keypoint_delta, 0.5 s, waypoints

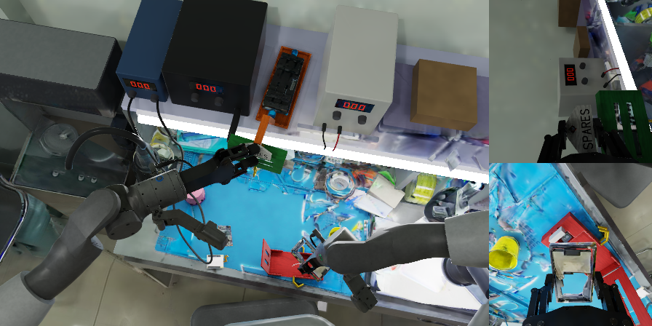R 164 1025 155, -11 99 9, -74 -2 -68, 52. L 15 707 294, 90 10 43, -4 99 -14, 36. Camera 1163, 0 93 37, 100 0 0

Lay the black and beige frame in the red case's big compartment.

R453529500467497500551505482 L501500499498490504498510501
